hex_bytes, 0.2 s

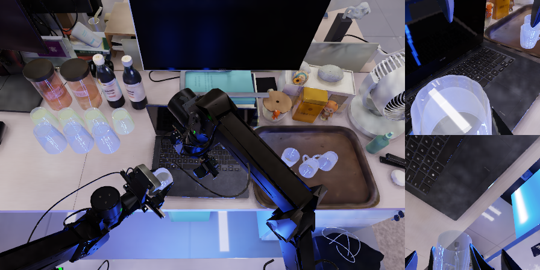R -21 650 300, -19 98 -1, 61 11 -79, 65. L -91 708 279, 68 27 69, 69 9 -72, 50. Camera 847, 2 86 51, 100 -2 0

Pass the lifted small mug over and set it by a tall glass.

92187A7AA7EB80E8C641378D6EA7348B07F37B7EC6
